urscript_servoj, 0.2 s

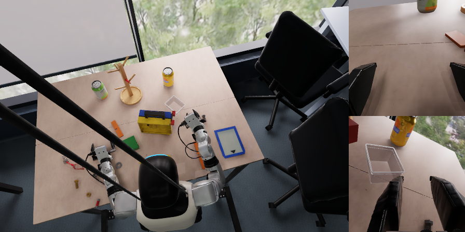R joints -28 -27 2 -20 2 44 13, 396 -153 121, 95 19 -23, 27 -87 40, 30. L joints -6 17 22 5 -9 5 -4, 329 312 22, 95 26 -15, 25 -96 -10, 82. Camera -87 -39 1041, 46 -3 -89, -11 -99 -2
servoj([-0.4908, -0.4747, 0.0310, -0.3476, 0.0280, 0.7718, 0.2232]) # right
rq_move(161) # right
servoj([-0.1011, 0.2961, 0.3770, 0.0880, -0.1584, 0.0829, -0.0673]) # left
rq_move(0) # left

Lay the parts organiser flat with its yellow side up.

servoj([-0.7196, -0.6766, 0.2799, -0.7198, -0.0517, 1.2597, 0.3050]) # right
rq_move(163) # right
